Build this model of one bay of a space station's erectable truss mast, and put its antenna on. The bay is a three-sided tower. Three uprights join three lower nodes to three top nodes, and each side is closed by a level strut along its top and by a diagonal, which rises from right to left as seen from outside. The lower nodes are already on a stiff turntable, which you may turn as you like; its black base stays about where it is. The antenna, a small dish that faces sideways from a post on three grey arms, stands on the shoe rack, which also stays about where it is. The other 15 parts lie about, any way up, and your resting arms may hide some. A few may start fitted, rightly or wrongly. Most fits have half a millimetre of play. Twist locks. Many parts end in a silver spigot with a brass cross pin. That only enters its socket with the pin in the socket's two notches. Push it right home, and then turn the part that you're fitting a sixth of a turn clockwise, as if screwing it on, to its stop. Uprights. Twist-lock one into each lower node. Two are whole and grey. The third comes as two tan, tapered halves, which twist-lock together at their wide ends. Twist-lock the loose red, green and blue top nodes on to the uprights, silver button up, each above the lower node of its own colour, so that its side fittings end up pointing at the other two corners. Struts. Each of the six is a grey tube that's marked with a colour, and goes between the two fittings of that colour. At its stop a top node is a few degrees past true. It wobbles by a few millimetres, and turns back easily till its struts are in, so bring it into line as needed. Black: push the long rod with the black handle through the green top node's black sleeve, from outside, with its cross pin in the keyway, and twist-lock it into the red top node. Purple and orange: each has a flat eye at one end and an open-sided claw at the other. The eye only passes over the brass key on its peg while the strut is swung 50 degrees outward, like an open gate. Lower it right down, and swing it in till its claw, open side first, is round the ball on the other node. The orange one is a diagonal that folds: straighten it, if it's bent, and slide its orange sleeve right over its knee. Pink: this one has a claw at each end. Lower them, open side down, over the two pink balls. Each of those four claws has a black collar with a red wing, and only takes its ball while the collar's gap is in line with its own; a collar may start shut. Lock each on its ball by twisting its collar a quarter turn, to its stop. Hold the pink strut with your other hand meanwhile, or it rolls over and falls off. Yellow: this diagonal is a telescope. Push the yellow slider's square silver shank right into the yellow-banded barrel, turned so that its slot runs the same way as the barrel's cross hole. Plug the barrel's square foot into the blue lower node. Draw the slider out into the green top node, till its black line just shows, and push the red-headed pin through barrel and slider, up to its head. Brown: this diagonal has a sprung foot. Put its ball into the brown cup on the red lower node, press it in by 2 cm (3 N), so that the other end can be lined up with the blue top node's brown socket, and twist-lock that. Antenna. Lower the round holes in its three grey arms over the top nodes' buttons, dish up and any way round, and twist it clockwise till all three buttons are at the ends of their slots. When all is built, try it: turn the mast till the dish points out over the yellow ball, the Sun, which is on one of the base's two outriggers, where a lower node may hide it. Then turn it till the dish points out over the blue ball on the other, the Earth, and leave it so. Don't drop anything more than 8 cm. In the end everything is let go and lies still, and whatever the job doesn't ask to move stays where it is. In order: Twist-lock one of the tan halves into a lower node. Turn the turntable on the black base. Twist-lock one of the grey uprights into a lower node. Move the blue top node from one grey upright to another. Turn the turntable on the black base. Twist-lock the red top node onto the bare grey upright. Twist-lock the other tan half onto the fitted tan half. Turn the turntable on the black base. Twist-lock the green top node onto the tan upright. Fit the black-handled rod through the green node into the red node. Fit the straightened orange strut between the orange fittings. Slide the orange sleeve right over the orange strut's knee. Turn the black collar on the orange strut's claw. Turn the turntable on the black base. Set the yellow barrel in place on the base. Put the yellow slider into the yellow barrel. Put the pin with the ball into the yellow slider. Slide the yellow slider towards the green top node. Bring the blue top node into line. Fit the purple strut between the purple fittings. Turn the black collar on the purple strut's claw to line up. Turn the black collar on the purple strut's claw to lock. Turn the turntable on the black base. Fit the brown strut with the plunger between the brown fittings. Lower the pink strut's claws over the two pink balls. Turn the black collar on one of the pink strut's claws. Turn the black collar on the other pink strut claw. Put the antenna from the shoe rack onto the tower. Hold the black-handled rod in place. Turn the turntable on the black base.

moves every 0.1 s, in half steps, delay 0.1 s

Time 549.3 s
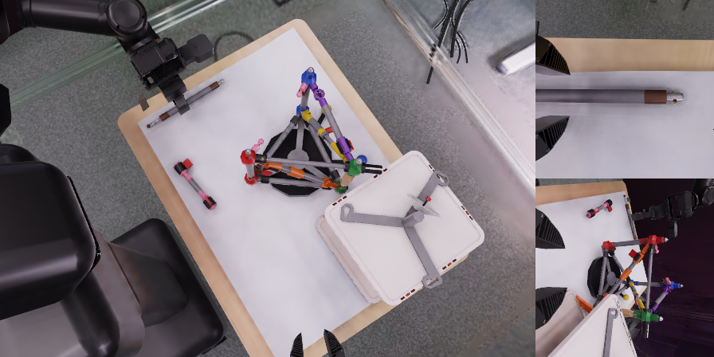C575 R521710235489545589599499513040e469640136 L443771371500600500556500417044e371677374

L497532496
L497518498499500502460
L498506499499500502460
L500500500500500500466
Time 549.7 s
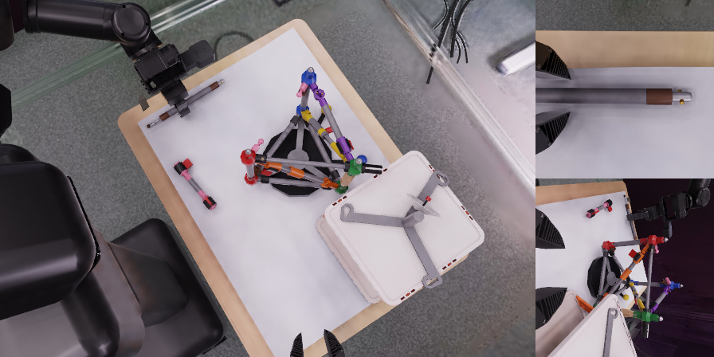C575 R521710235489545589599499513040e469640136 L443776370500600499556499417025e372680374

L499500497500500500485
L499498497500500500485
L499500497500500500485
L498480499
